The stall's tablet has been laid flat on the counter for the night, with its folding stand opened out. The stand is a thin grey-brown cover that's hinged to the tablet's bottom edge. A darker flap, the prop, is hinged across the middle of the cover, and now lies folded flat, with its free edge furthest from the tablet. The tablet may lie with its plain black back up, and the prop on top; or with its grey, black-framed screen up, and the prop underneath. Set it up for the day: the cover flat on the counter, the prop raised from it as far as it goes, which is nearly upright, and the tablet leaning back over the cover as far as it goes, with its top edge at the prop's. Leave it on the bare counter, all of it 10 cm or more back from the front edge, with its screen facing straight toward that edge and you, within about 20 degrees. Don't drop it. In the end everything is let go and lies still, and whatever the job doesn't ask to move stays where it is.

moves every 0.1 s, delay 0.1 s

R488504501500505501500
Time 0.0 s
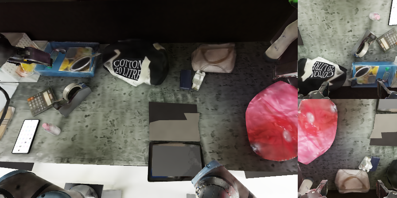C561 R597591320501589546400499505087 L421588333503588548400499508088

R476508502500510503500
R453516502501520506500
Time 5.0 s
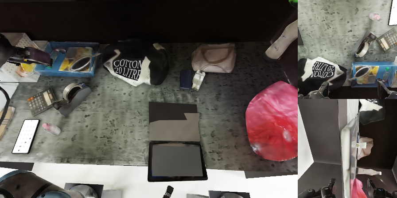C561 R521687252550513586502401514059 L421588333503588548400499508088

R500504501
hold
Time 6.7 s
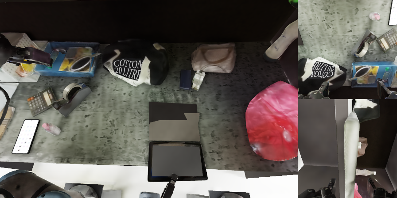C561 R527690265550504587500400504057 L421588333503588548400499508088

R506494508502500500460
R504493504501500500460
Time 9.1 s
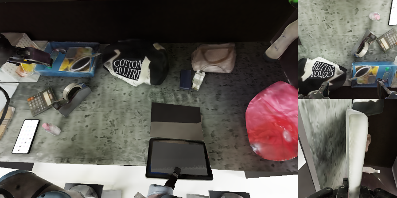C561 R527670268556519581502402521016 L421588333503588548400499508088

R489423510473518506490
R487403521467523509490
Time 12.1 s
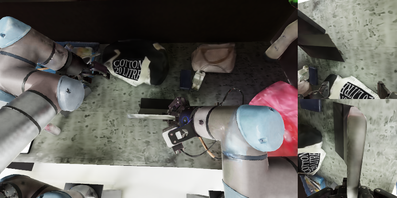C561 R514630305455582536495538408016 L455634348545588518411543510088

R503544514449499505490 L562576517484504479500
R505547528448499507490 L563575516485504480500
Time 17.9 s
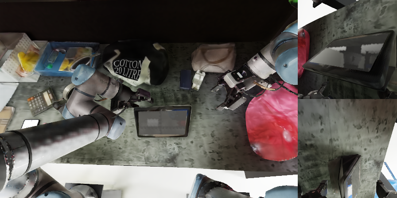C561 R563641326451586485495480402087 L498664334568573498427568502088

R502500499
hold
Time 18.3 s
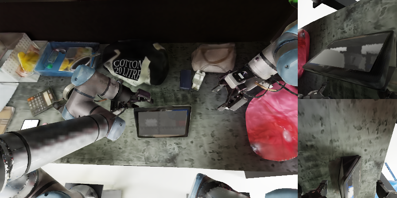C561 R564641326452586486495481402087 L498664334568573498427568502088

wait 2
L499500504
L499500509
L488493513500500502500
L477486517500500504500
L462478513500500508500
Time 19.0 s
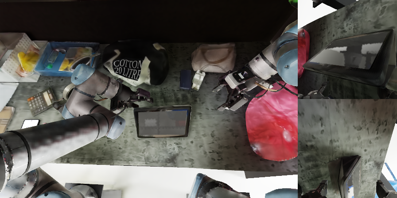C561 R564641326452586486495481402087 L498664335568573498427568502088

L450470508500500511500
L440465503501500514500
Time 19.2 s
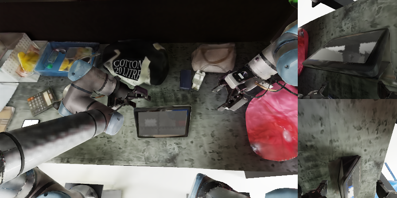C561 R564642326452586485495480402087 L494662337566575498425566502088

L434461498501500515500
L440465496501500514500
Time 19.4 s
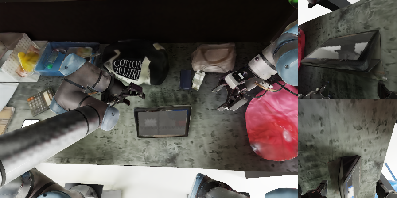C561 R564642326452586485495480402087 L487658337562579498421562502088

L447469495500500513500
L463478496500500509500
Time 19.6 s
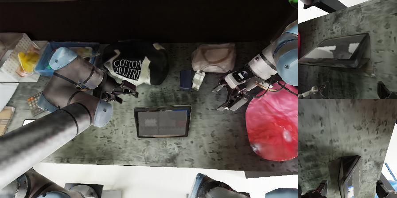C561 R564641326452586485495481402087 L479653337557582498418557502088

L476486497500500506500
L487492499500500503500
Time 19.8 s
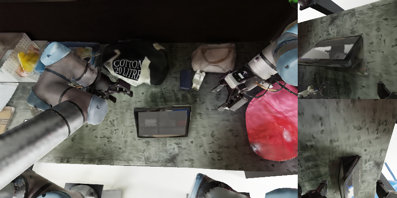C561 R564641326452586485495481402087 L474650336553585498415553502088

L493496500
L497498501
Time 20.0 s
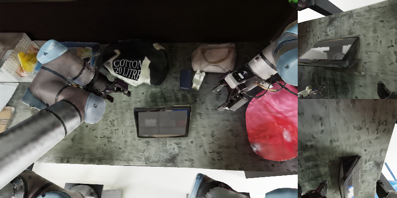C561 R564641326452586485495481402087 L473649336552586498414552502088

L498499501
hold
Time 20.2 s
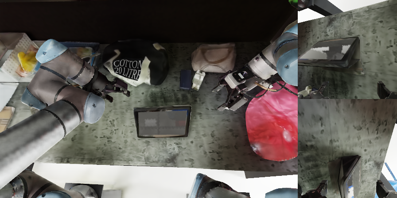C561 R564641326452586485495481402087 L472649336551586498414551502088

hold
hold
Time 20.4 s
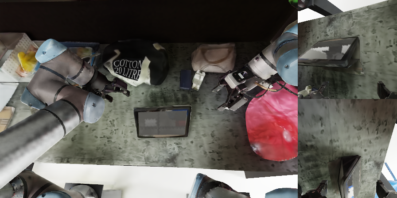C561 R564641326452586485495481402087 L472649336551586498414551502088

hold
hold
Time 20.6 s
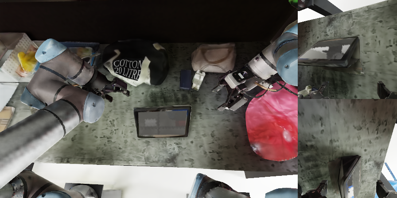C561 R564641326452586485495481402087 L472649336551586498414551502088

hold
hold
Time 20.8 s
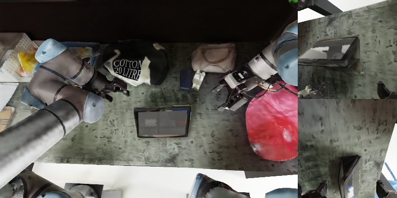C561 R564641326452586485495481402087 L472649336551586498414551502088

hold
hold
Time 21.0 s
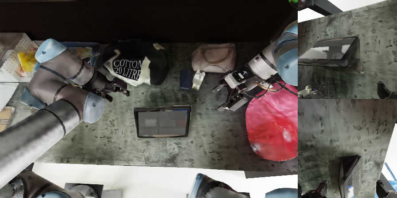C561 R564641326452586485495481402087 L472649336551586499414551502088

hold
hold
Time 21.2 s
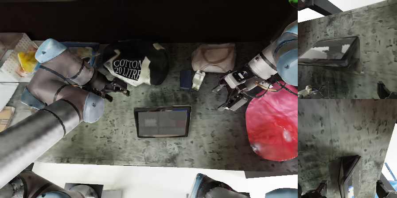C561 R564641326452586485495481402087 L472649336551586499414551502088

hold
hold
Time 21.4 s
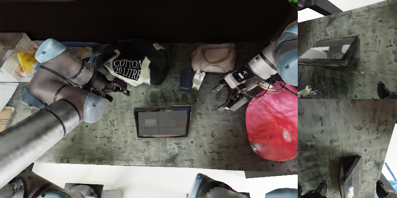C561 R564641326452586485495481402087 L472649336551586499414551502088

done
